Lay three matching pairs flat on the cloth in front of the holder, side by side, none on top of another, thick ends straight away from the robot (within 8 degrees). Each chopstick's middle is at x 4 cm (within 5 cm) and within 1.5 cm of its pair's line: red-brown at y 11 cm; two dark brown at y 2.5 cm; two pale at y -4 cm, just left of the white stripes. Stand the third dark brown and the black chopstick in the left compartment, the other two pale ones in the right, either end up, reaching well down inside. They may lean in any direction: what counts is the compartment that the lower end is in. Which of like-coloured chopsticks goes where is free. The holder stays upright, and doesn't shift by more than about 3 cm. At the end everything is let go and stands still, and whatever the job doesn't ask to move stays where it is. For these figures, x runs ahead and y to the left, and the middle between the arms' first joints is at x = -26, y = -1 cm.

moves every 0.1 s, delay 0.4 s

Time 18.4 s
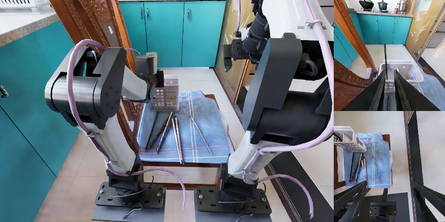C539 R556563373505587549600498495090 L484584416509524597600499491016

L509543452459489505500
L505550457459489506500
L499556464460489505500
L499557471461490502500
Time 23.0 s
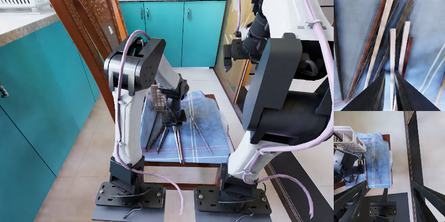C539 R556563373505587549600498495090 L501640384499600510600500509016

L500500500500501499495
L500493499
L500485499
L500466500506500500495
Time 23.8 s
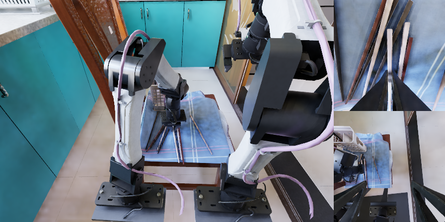C539 R556563373505587549600498495090 L501640384499600509600500508005

L498472498510498503495
L496492497503498503495
L498495497502498502495
L500495498
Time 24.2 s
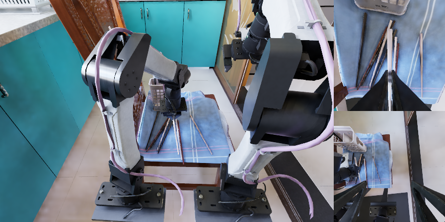C539 R556563373505587549600498495090 L501621386500596528600498507005

L501494499
L501494499
L501494500
L501495500
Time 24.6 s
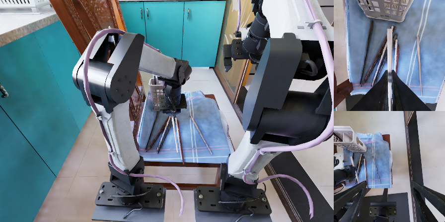C539 R556563373505587549600498495090 L500618386497595531600500508005

L501496500
L501498500
hold
hold
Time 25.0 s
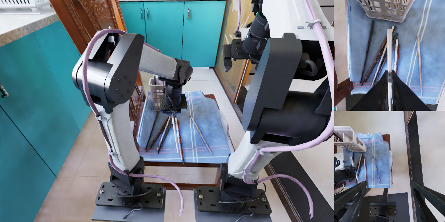C539 R556563373505587549600498495090 L500617385496595532600501509005

hold
L500483502505501500495
L500466503511502500495
L501445504517503501495
L501433506521503501495
L500429508522503502495
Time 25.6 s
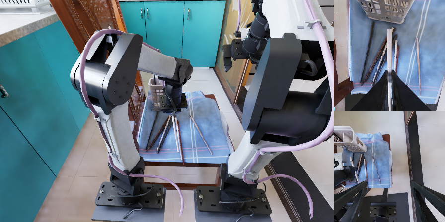C539 R556563373505587549600498495090 L501616385496594533600501509005

L499428510523503503495
L498428510523503504495
L498428510523503505495
L498428514524503505495
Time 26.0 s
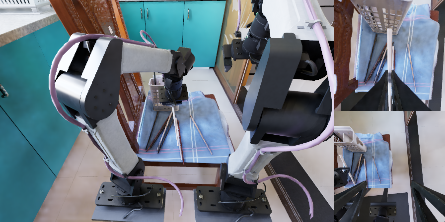C539 R556563373505587549600498495090 L501601385499587548600498506005

L499428517525503504495
L500431525526503504495
L503432532527503503495
L505437544529504503495
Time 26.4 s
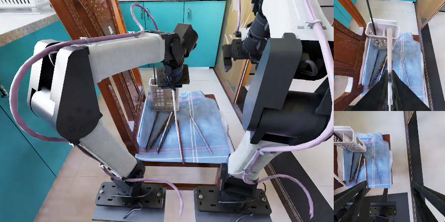C539 R556563373505587549600498495090 L502580387500574568600498503005

L506440553530504502495
L506453559527503501495
L508465562524503501495
L510474559521504501495
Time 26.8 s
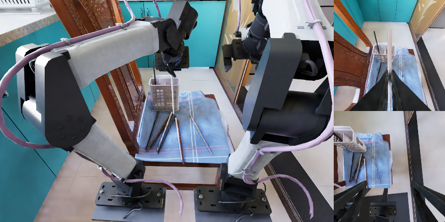C539 R556563373505587549600498495090 L502562392500557582600501499005

L511479557519505500495
L512482556518505500495
L511485555517505500495
L511485555517506500495
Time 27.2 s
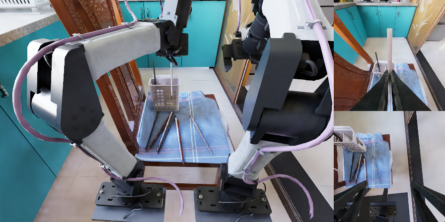C539 R556563373505587549600498495090 L502553407500539592600504499005

L511481555519506499495
L509476543517505498495
L509474537517505498495
L508473533516505498495
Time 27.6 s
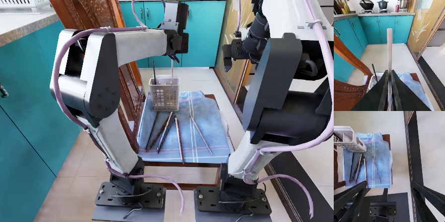C539 R556563373505587549600498495090 L504554421500529596600506498005

L506481526513504498495
L504493518510503499495
L503509510508503499495
L502523507506503500495
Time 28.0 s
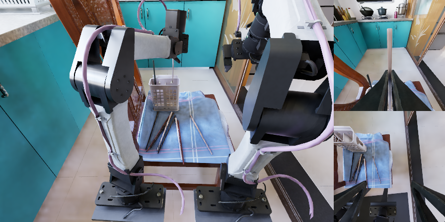C539 R556563373505587549600498495090 L505555433502521598600506497005

L502537505505503500495
L502538505505503500495
L502533506506503500495
L503530506507503499495
